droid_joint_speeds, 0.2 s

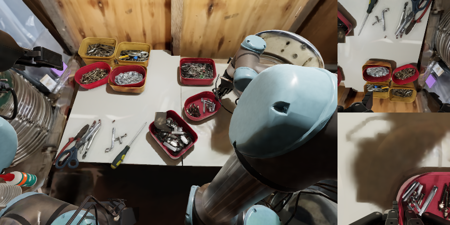R joints 71 -74 114 -124 -84 -44, 513 -252 45, -7 14 -99, -41 90 16, 9. L joints 72 -126 111 -103 -82 -15, 380 307 422, 48 -1 -88, 1 100 0, 87. Camera 74 10 762, 45 -3 -89, -2 -100 2

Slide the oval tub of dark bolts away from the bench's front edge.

[0.06, 0.04, -0.06, -0.01, -0.01, 0.12, 1.00, 0.00, 0.00, 0.00, 0.00, 0.00, 0.00, 0.00]
